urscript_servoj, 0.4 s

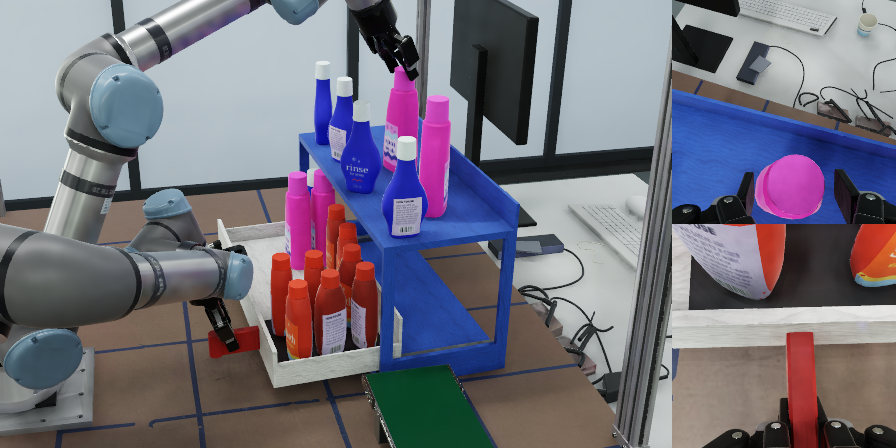R joints 148 -42 66 -126 -106 53, 387 357 66, 31 2 -95, 6 -100 0, 18. L joints -65 -116 -46 -77 87 4, 767 566 503, 47 18 -86, 34 -94 0, 60. Camera 269 -1102 1005, 19 88 -43, 98 -21 0
servoj([2.5879, -0.7327, 1.1578, -2.2002, -1.8528, 0.9217]) # right
rq_move(204) # right
servoj([-1.1356, -2.0172, -0.8054, -1.3472, 1.5184, 0.0703]) # left
rq_move(79) # left

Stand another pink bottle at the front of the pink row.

servoj([2.5876, -0.7371, 1.1573, -2.2000, -1.8543, 0.9215]) # right
rq_move(255) # right
servoj([-1.1344, -2.0254, -0.8274, -1.3263, 1.5123, 0.0681]) # left
rq_move(199) # left
